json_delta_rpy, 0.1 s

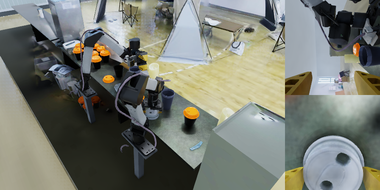R 190 -204 32, 15 18 -97, 73 -68 -2, 71. L 291 -23 242, -31 -95 0, 0 1 -100, 56. Camera -426 -849 852, 51 60 -62, 77 -64 0

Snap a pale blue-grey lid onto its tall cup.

{"right": {"position": {"x": 0.6, "y": 0.4, "z": 22.0}, "rotation": {"roll": -0.1, "pitch": 0.1, "yaw": 0.0}, "grip": 0.73}}
